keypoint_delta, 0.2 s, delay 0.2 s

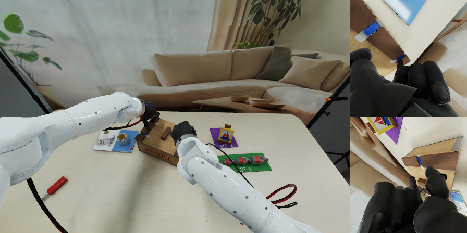R 36 545 421, -2 96 28, 7 28 -96, 39, tips -12 -129 195, -10 -175 193, -20 -127 109, -5 -129 101, 11 -125 93. L -141 576 549, 3 99 -10, 18 10 98, 63, tips -44 96 193, -39 170 192, -33 122 110, -15 126 104, -3 128 97. Camera 704, -1 70 72, 100 1 0

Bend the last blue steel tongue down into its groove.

R500500500499498504500501496t501500500i500500500m500500500r500500500l500500500 L500509499500501503498499495t500500500i501499500m500500500
